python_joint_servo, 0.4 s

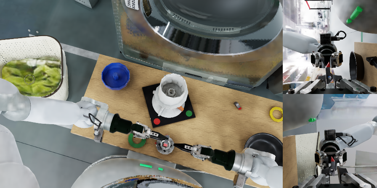R joints -9 39 -89 78 -62 16 66, 279 -56 287, 2 100 0, 0 0 100, 13. L joints 9 -46 89 -77 58 -16 -60, 292 -12 286, -3 -100 0, 0 0 -100, 12. Camera 105 22 1264, 31 8 -95, 26 -97 0
right.servo_j([-0.157, 0.673, -1.550, 1.357, -1.074, 0.276, 1.153])
right.gripper.move(0.013)
left.servo_j([0.148, -0.797, 1.545, -1.343, 1.019, -0.287, -1.046])
left.gripper.move(0.012)

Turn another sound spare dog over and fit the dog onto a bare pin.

right.servo_j([-0.158, 0.680, -1.546, 1.363, -1.068, 0.273, 1.140])
right.gripper.move(0.025)
left.servo_j([0.152, -0.797, 1.542, -1.340, 1.017, -0.291, -1.050])
left.gripper.move(0.006)
